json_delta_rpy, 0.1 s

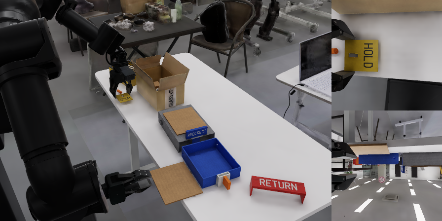R 259 -234 53, 100 -5 1, -1 0 100, 31. L 361 343 20, -2 0 -100, -100 -9 2, 62. Camera 39 -869 761, 34 75 -56, 91 -42 0

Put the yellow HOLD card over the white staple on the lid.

{"right": {"grip": 0.28}, "left": {"position": {"x": -7.9, "y": 1.2, "z": 21.7}, "rotation": {"roll": 0.3, "pitch": 0.3, "yaw": 3.3}, "grip": 0.41}}
